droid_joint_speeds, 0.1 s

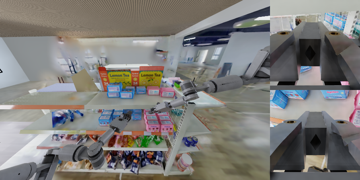R joints 18 50 -17 -109 65 42 97, 605 -124 327, 46 51 -73, 28 -86 -43, 0. L joints 56 81 -20 -110 42 74 -79, 609 57 319, 89 -44 -15, -44 -90 6, 0. Torso joints 151. Base. Camera 96 -1 792, 90 2 -44, 1 -100 -1

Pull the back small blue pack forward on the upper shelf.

[0.11, -0.02, 0.00, 0.00, 0.02, 0.02, -0.02, 1.00, -0.01, 0.11, -0.17, -0.04, -0.01, 0.01, 0.29, 1.00, 0.000, 0.000, 0.000, 0.00]
